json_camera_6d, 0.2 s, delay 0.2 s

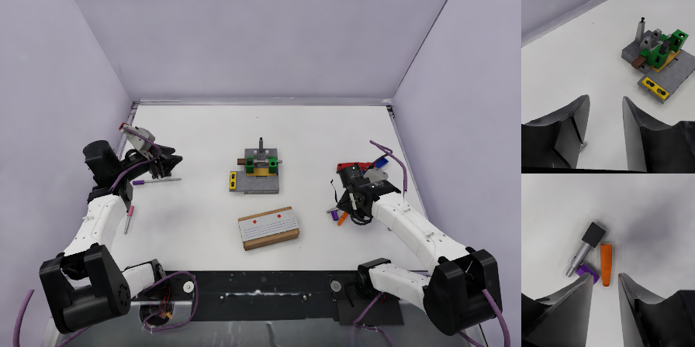R 287 113 846, 30 10 95, 80 52 -31, 26. L -257 -59 782, 70 -52 49, 70 62 -35, 38. Camera 853, 1 -51 -86
{"right": {"position": [0.287, 0.113, 0.846], "rotation": [0.523, -0.849, -0.073, 0.798, 0.518, -0.308], "gripper": 0.026}, "left": {"position": [-0.257, -0.059, 0.782], "rotation": [0.117, -0.590, -0.799, 0.705, 0.616, -0.352], "gripper": 0.038}}

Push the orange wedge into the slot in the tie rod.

{"right": {"position": [0.287, 0.120, 0.862], "rotation": [0.523, -0.850, -0.068, 0.801, 0.517, -0.302], "gripper": 0.026}, "left": {"position": [-0.257, -0.059, 0.782], "rotation": [0.117, -0.593, -0.797, 0.707, 0.613, -0.352], "gripper": 0.039}}
